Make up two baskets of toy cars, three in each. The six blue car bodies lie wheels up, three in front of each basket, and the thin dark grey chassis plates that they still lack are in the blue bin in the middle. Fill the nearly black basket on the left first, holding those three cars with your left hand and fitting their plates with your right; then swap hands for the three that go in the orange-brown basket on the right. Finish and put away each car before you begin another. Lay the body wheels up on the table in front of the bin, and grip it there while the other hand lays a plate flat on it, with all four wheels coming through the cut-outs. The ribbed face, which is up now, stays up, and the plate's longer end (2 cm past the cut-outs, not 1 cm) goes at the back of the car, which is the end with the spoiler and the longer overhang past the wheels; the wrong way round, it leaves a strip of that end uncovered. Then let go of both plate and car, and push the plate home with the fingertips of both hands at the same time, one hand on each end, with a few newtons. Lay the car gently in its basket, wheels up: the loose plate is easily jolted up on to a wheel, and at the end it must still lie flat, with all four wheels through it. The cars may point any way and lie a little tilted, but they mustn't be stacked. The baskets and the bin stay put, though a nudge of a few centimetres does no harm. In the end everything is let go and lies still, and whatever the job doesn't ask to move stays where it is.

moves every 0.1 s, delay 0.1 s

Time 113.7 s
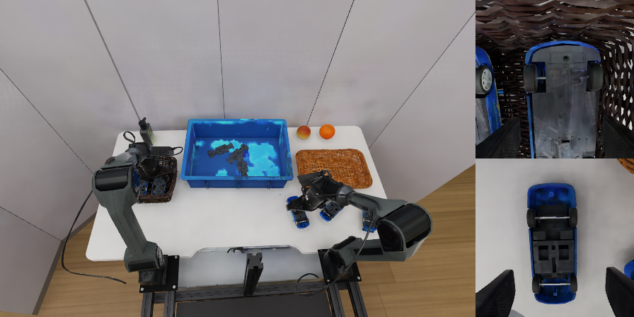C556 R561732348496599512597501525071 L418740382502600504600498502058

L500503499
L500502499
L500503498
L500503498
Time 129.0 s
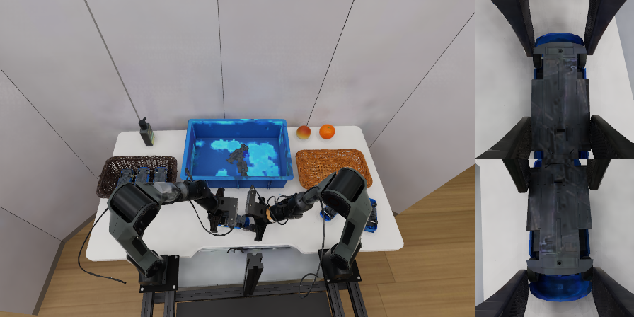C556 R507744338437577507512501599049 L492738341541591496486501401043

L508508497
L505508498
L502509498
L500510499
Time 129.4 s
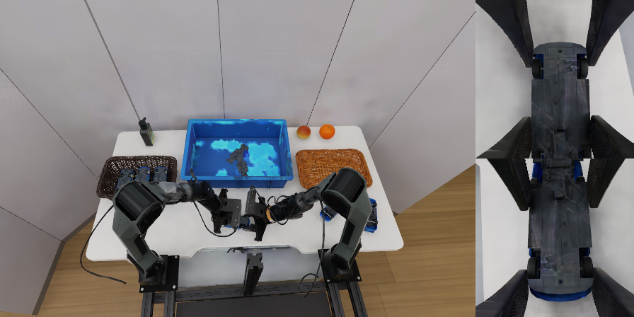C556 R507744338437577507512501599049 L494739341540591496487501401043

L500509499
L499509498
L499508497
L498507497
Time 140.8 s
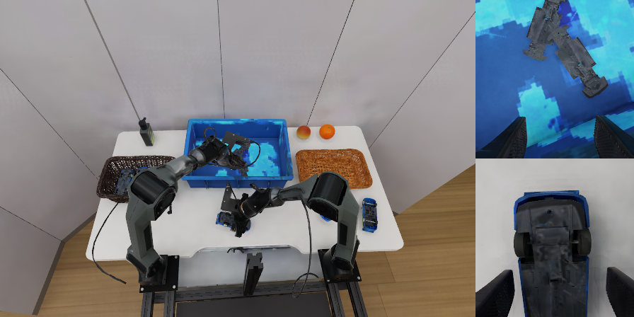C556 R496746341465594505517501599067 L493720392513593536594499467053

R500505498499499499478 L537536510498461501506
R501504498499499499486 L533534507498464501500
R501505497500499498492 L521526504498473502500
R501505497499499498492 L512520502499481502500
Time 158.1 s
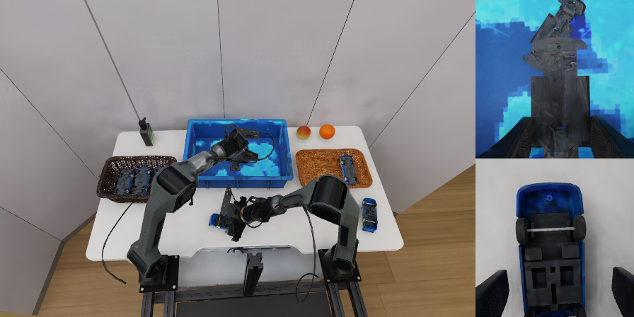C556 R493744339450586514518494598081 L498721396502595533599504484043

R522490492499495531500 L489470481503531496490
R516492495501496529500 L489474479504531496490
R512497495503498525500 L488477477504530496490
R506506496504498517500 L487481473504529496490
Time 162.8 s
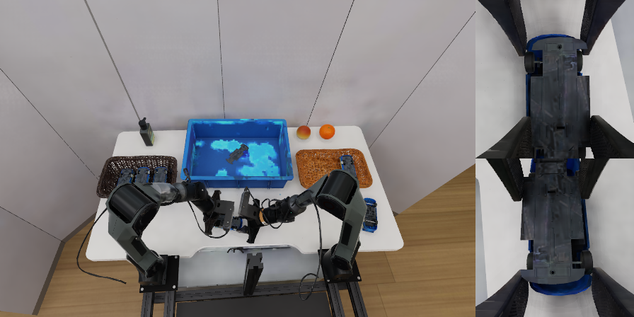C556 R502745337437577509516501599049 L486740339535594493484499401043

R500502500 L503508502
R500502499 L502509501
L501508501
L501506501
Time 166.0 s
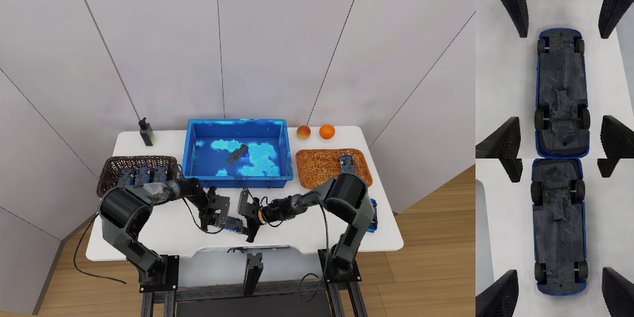C556 R501741337440579509516501599065 L482736341535594494486499401061

R496496501
R497497500
R498498500
hold
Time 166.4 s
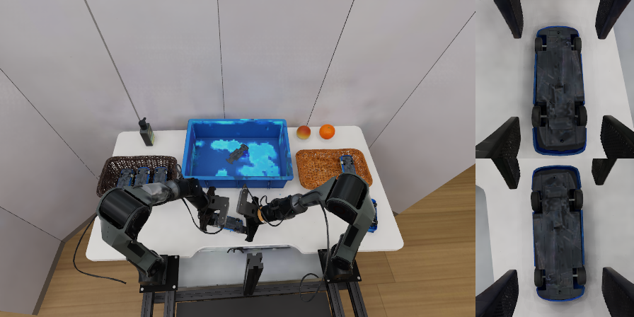C556 R500740337439578509516501599065 L481736341534594493485499401061

hold
hold
hold
R500500500500500500460 L499500501500500500462
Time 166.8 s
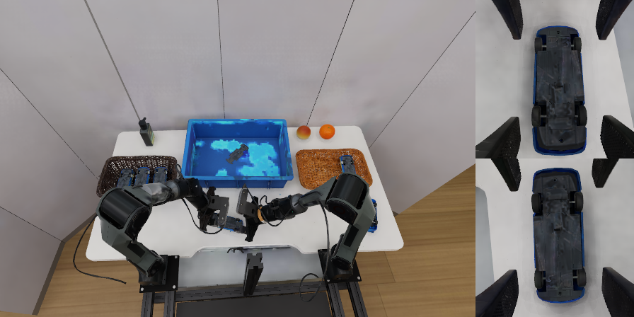C556 R500739337438578509516501599065 L481736341534594493485499401061

R499500500499500500460 L498501501500500500462
R497501500500500500460 L497504501500500500461
R496502501499500500477 L496506501500500500479
R497505500499500500490 L495511502500500500493
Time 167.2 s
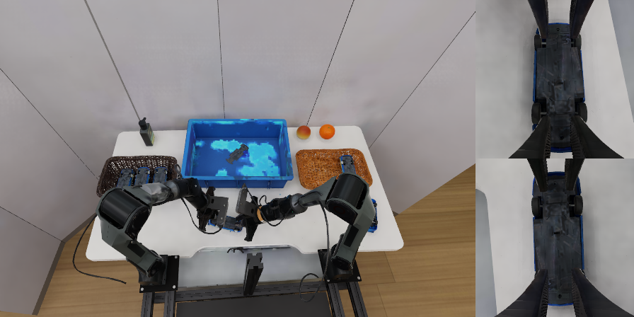C556 R499739337437577510516501599013 L480736341534594493484499401010

R498509500 L495514503
R500511500 L494517504
R501512500 L494517504
R501511500 L495515505
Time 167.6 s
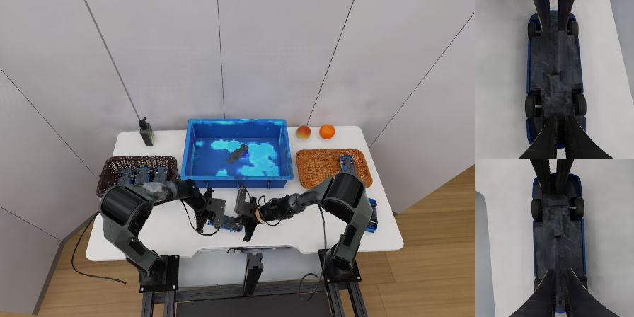C556 R498740338437577509516501599006 L478739340534594493483499401006

R501510500 L496513504
R502508500 L497510503
R502507499 L498508503
R503506499 L499506502
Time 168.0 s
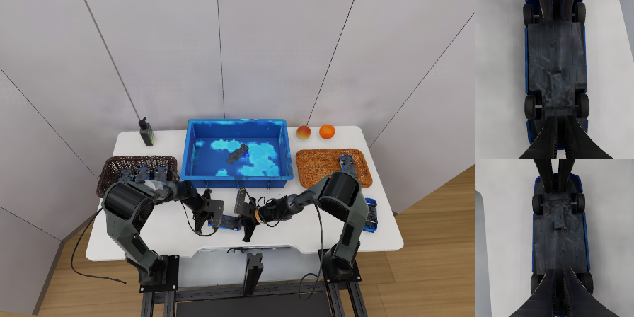C556 R498742338437577509516501599006 L477742341534594493483499401006

R503506499 L499505502
R503505499 L500504502
R503506499 L500504502
R503505499 L500504502
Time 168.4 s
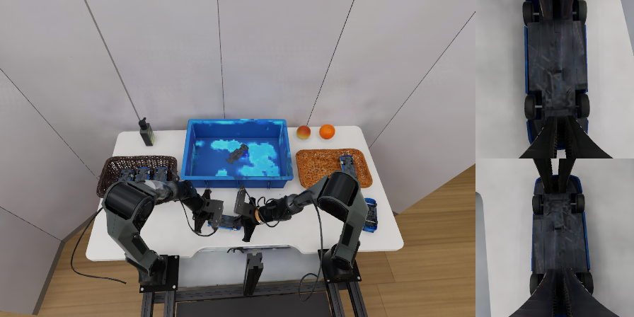C556 R497742338436577509516501599006 L476743341535594493483499401006

R503505499 L500504501
R504505499 L500503501
R504505499 L499503501
R503505499 L499503501
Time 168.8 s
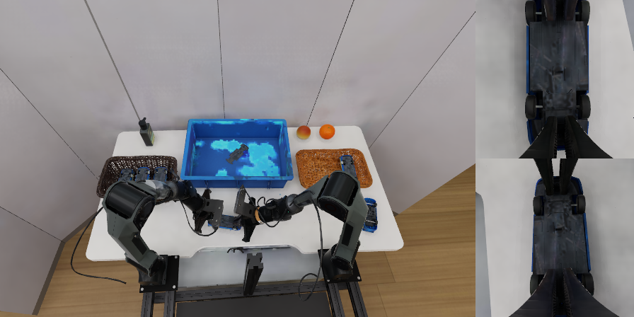C556 R497742338436576509516501599006 L476743341535593493484499401006

R502501498 L500500500
R501499498500499500500 L501498500
R501497499 L501495500
R502494499 L502492501
R502489499 L504483500
R502484500 L506476499
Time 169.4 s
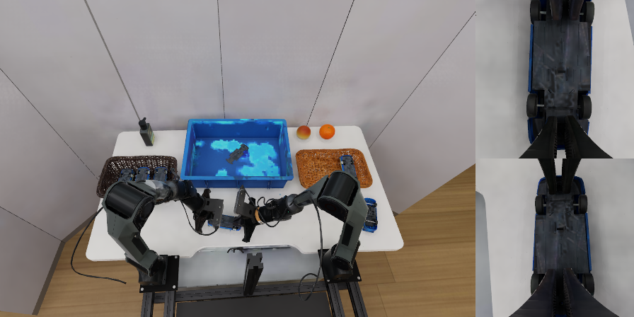C556 R497742337436577508515502599006 L476742342534594493487498401006

R500481502503503499505 L502465504501500499500
R498480503506505499505 L496459508501499499500
R496481503507505498509 L494450529500493500508
R494481504506505497507 L494444549500487500508
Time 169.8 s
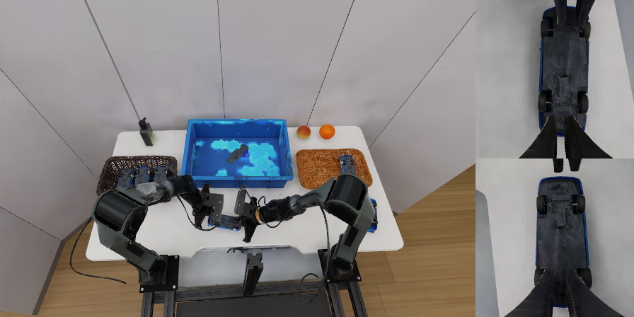C556 R498739337439578512518499598012 L477732344535593494487499401007

R493483505503504492516 L507449566500482501511
R491484504501502488513 L518458573500480501508
R492487503498501485517 L526474577499478502512
R493489502496499484511 L528484578498476502509
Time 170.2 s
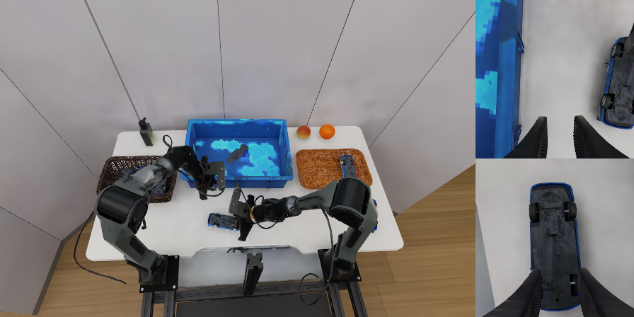C556 R496735338449584517521493597032 L480717367536593503507500400022

R495493499491497487513 L528499579498473502515
R496496497488495489509 L528509579499470502511
R495497498489496489516 L527523575499467502517
R494497500492498487513 L526531571499465501512
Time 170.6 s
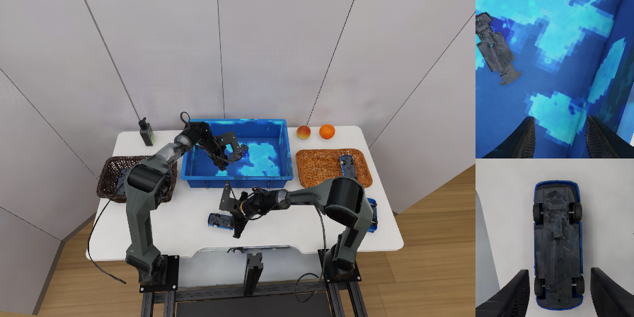C556 R494734338463592508517499599050 L488719395532594512538498408041

R495496501495500486515 L522532560500468501514
R496496502497501486510 L518528551501471501509
R497495501499500490508 L513517537502479501507
R498495501499500493500 L510508526503485500500
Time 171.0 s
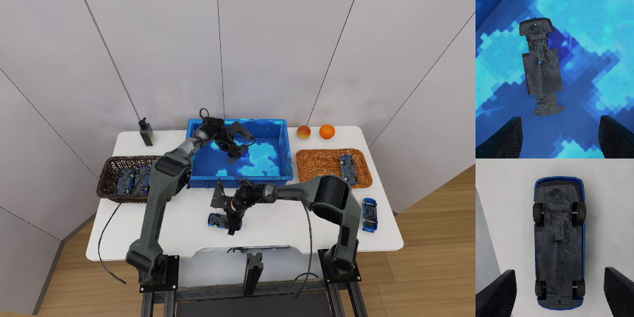C556 R492735339478597501517502599069 L494732414524595519568497427059

R499495500500500497500 L506499514502492500500
R499494500 L504495507502496500500
R498494500 L502492503
R498494500 L502492502
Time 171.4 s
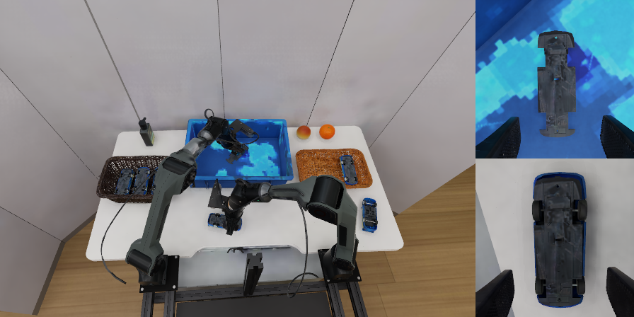C556 R492735339482598500516502599072 L495735419522595522575498434061

R498494501 L502492501
R499495501 L502492501
R499496501 L502493501
R499497501 L501493501
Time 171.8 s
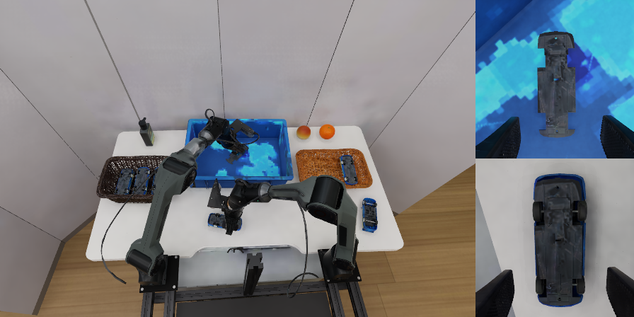C556 R492735339482598501516502599072 L495735419522595522575498434061

R499498500 L500494501
L500496501
L500496501
L500497501
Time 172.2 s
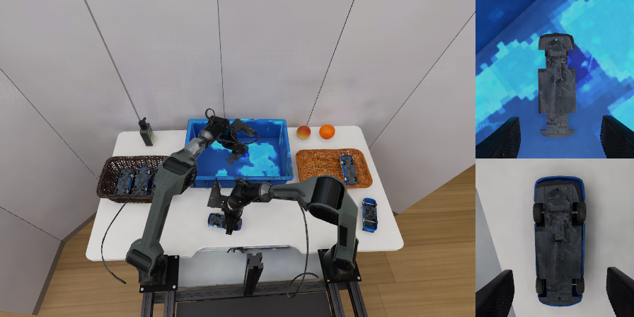C556 R492734339482598501516502599072 L496734419521595523575499434061

hold
hold
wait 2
R497503501500501496500
R494505501499501493500
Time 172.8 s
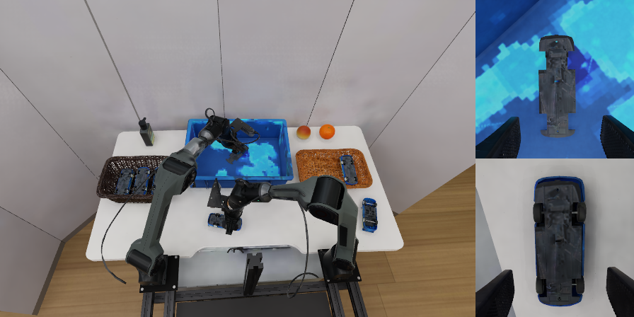C556 R492734339482598501517502599072 L496734419522595523575499434061

R491518502499501489500
R492530501498501487500
R496535500498501490500
R499533500499501494500
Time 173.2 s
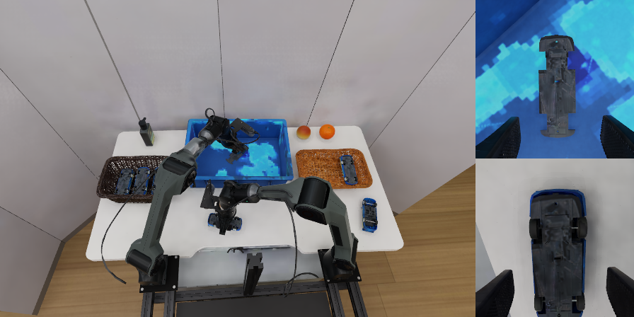C556 R488739339491600501518500598072 L496734419522595523575499434061

R500524500
R498516500
R498510500500500500481
R499507500500499500481
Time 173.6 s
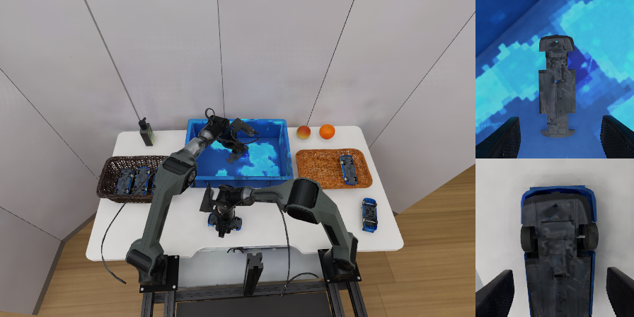C556 R488745339495600501519500598067 L496734419522595523575499434061

R500506500500499500491
R500505500
R500505500
R501505500
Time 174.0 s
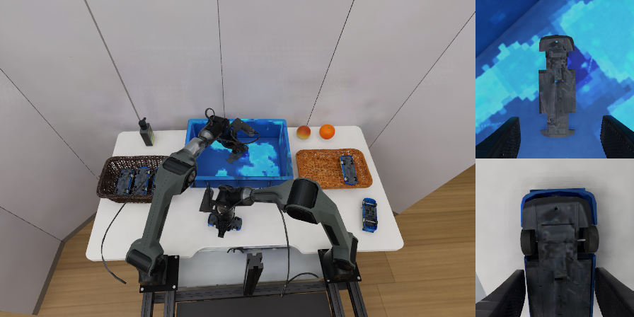C556 R488745339495600501518500598054 L496734419522595523575499434061

R501505499500500500487
R501504500500500500487
R501503499500500499492
R503502499499500499492
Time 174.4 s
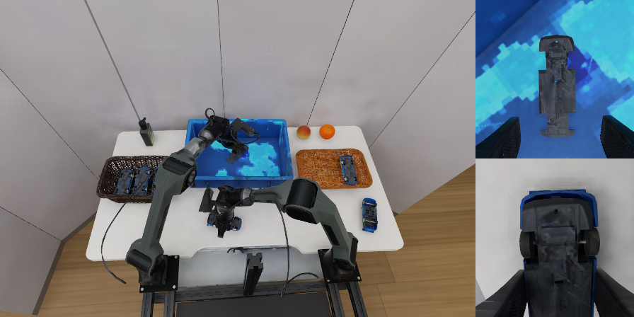C556 R487746340494600501518500598050 L496734419522595523575499434061

R503502499499500499492
R503502499
R502502499
R502502499
R502502499
R502502499
R502502499
R502502499
R502502499
R501502499
R501502499
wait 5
R503493501
R505486502500502499490
R515467507500506499490
R524449513500510500490
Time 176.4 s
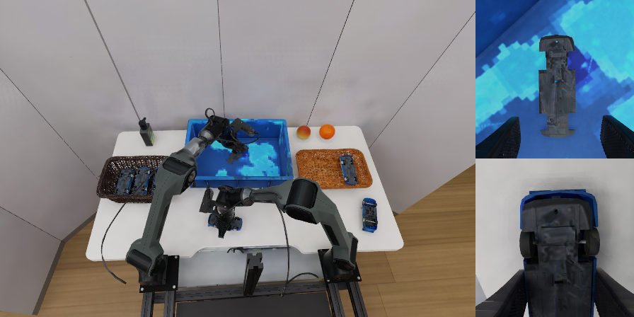C556 R489746339496600500518500598050 L496734419522595523575499434061

R532432523502515503490
R537425529503519506490
R545429532504522507490
R550434532504524507490
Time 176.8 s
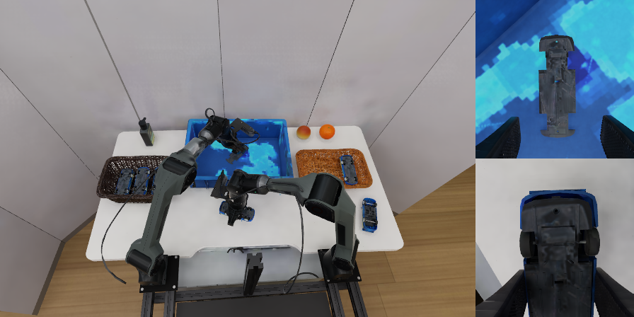C556 R501729346498600501533500594050 L496734419522595523575499434061

R555443534505525507490
R559450536506526508490
R563462538506528507490
R566470539505529506490
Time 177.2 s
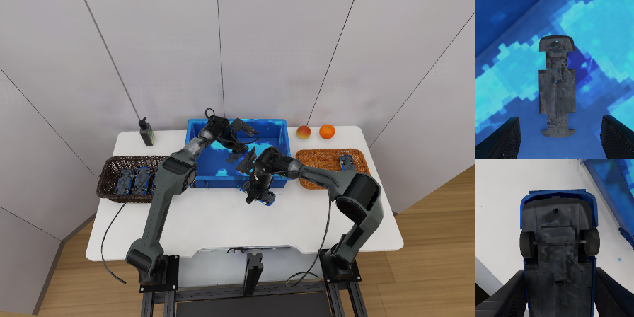C556 R521714358494600505558500582050 L496734419522595523575499434061

R567478540505529505490
R568482540505529504490
R569485540505529503490
R569487540505528502490
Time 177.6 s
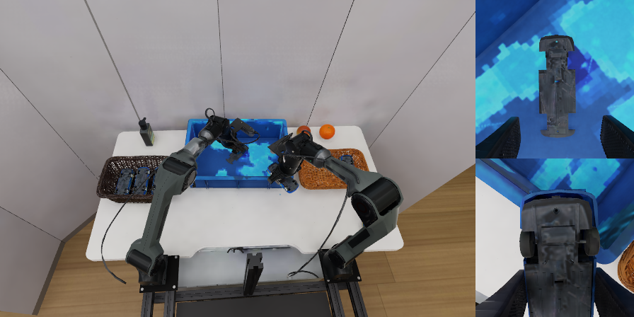C556 R544711371494600507582500557050 L496734419522595523575499434061

R569489541505527502490
R569490542505527501490
R569493542505525501490
R570495540505524500490
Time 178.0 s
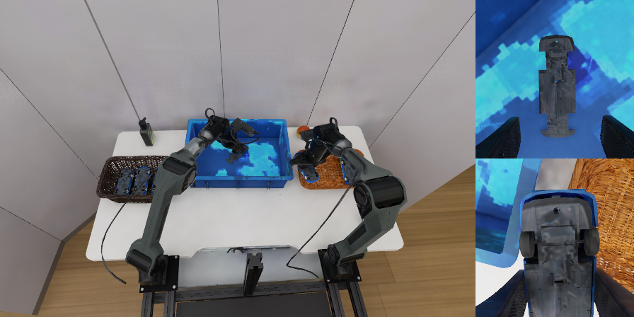C556 R568713383497600508596500528050 L496734419522595523575499434061

R566495533505519500490
R562495528506514499490
R554498521504508499490
R547501518503505499490
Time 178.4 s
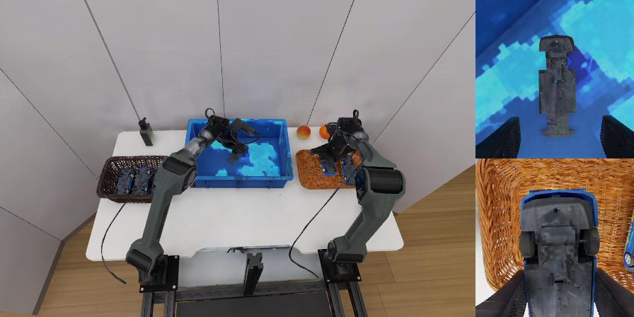C556 R590717391499600506600500506050 L496734419522595523575499434061

R532511515500502500490
R520519512498501500490
R510524511498500501490
R505524512499500500490
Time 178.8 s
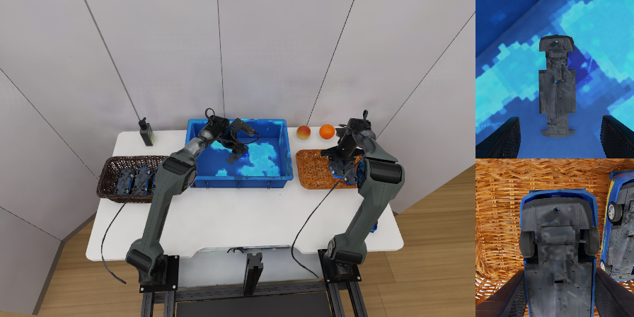C556 R600726393498600498600502503050 L496734419522595523575499434061

R504520515
R504516515505500499490
R504511514507500499490
R504507512507500498490
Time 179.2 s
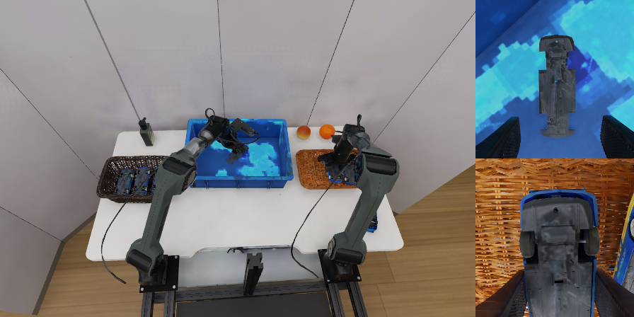C556 R600737393497600494600503503050 L496734419522595523575499434061

R503502512506500498490
R503497512506500498490
R503494512506501499490
R503494512506501499490
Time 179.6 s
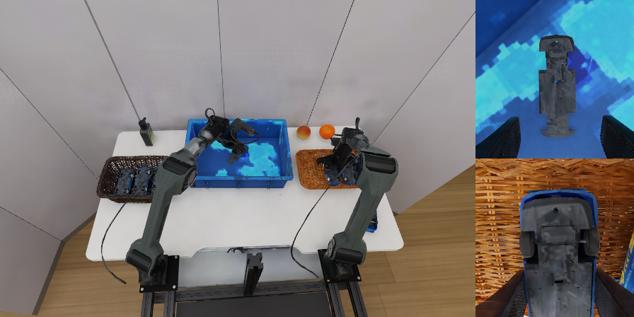C556 R600741393497600495600503503050 L496734419522595523575499434061

R503494512505500498490
R503494512505500498490
R503494512505500498490
R503494511505500499490
R503494511505500499490
R502494511505500499490
R502496506503500499514
R501499502501500499500
R500498501500500499507
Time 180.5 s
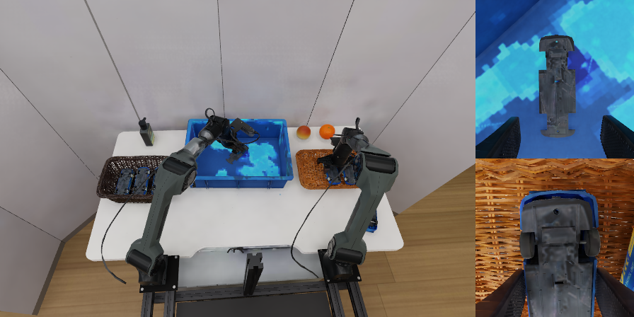C556 R600741394497600495600503503057 L496734419522595523575499434061

R500496502
R501493504
R502492504
R502492505
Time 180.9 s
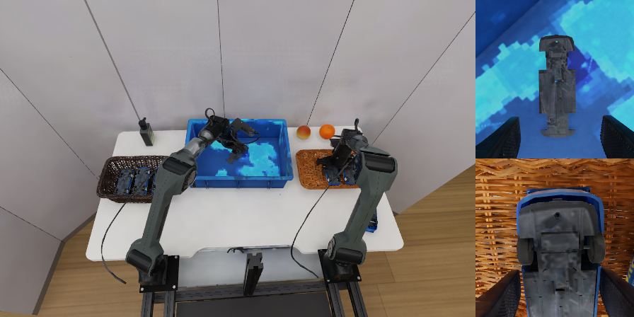C556 R600742393497600494600503503061 L496734419522595523575499434061

R502483504
R502475503
R510459490503502499500
R518448478504504499500
R529455458505506499500
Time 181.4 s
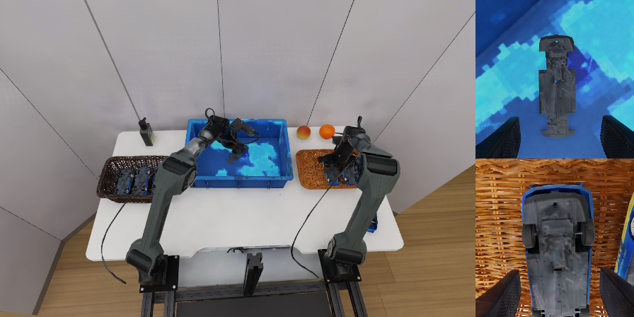C556 R601735392497600496600503502061 L496734419522595523575499434061

R535469443505508500500
R537486435505509500505
R538494436506509499505
R538503441507509498505
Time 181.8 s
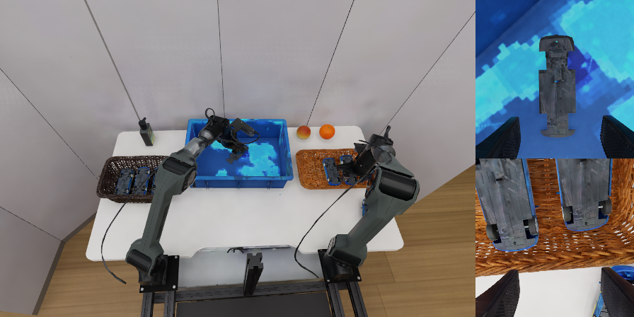C556 R613726372497600499600503492064 L496734419522595523575499434061

R537508443508509497500
R532510452508509497500
R528510460508509496500
R520506474507507497500
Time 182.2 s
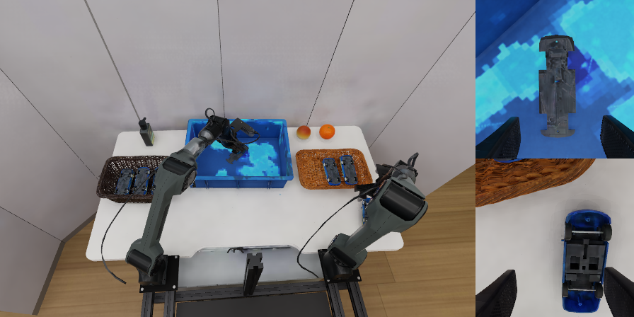C556 R625729353498600506598503480068 L496734419522595523575499434061

R515503484506505497500
R509499494504503497500
R505497499503501498500
R503497501502501498500
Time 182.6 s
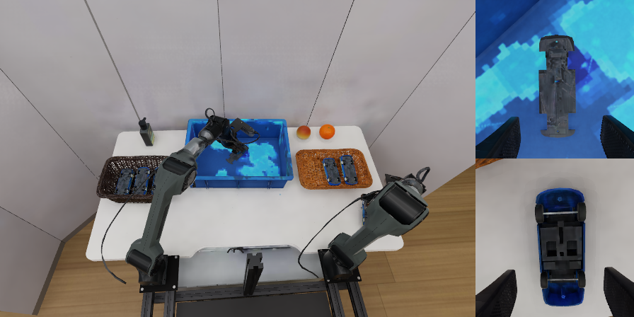C556 R629731347500599510597503474068 L496734419522595523575499434061

R502497501
R502496501
R502496501
R502497501
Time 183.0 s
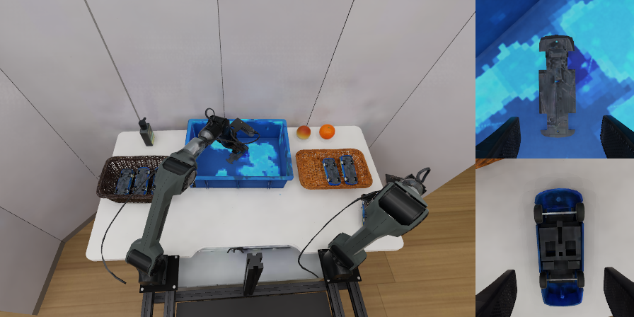C556 R630731347501599511597502474068 L496734419522595523575499434061

R501499501
hold
hold
hold
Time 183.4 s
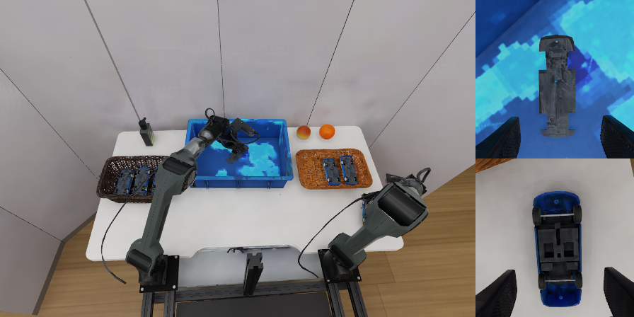C556 R630731347501599512596502474068 L496734419522595523575499434061

R500504500 L502505502
R500507501500499500500 L504510504
R501517501 L508522509
R501527502500497501500 L511536512
R501532502 L511542510
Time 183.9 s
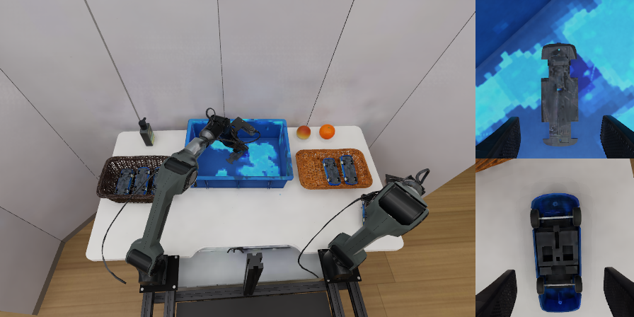C556 R630733348502599513596501474068 L497736422522594525575499434061

R501532503 L511542508
R501527503 L509534505
R501523503 L507528504
R499517502 L505520502
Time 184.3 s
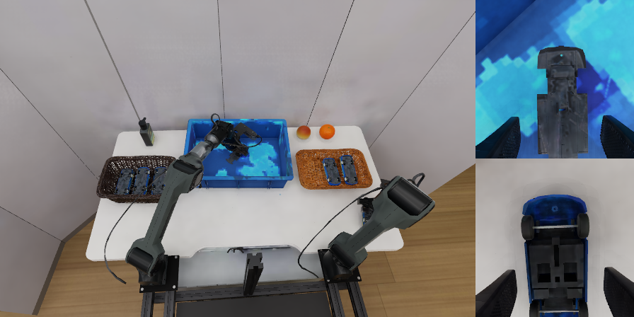C556 R631743348501599513597502475068 L499747424521595522575499434061

R498513501 L505515502
R498508501499498500486 L504510502
R498505501499498501486 L504507501
R498504500499499501493 L503506500
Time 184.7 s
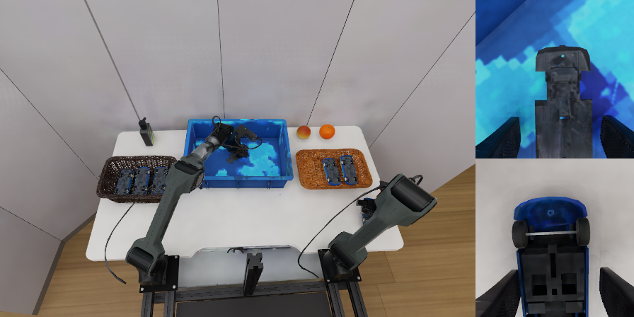C556 R631746349502599513597501474058 L500751425521595523575499434061

R497504500 L503506500
R497503500 L503506500
R497503500 L503506500
R498503500499499501486 L502505499500500500489
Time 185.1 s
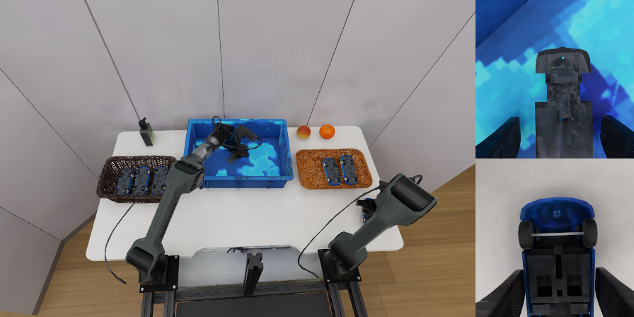C556 R631746349502599513597502474054 L500751425522595523575499434061

R499502500499499500486 L502504499500500500489
R500501500500499500492 L501502500500500500494
R499501500500500500492
R500501499500500500492
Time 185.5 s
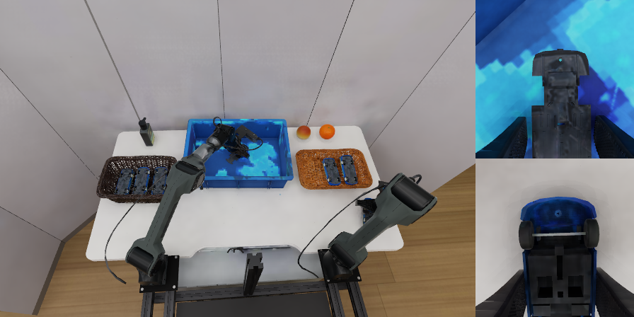C556 R631746349502599513597502475050 L500752425522595523575499434050

hold
L499501499499500501485
L499501499499500501485
L499501499499500500492
L499501498499500500492
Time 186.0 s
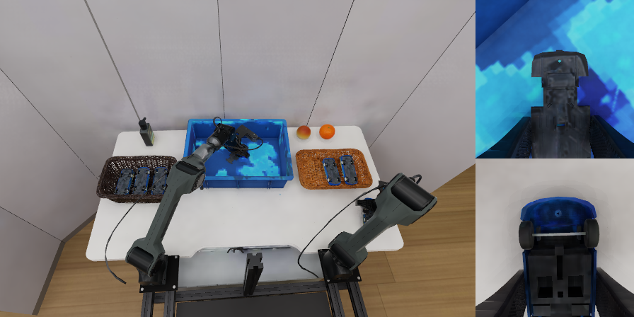C556 R631746349502599513597502475050 L501752425522595524575499434043

L499501498499500501492
L499501498
L499501498
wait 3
R494492500499498501490
R489484499499496501490
R468473499498489501490
R451464499497482500490
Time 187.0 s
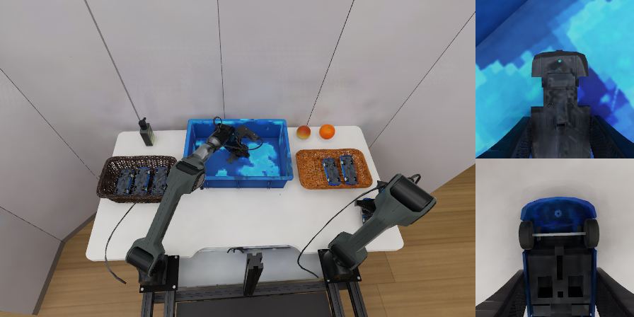C556 R628745349501599512598502479050 L501752425522595523575499434043

R434466499496477500490
R426471497495475500490
R423478496495474499490
R423482496495474499490
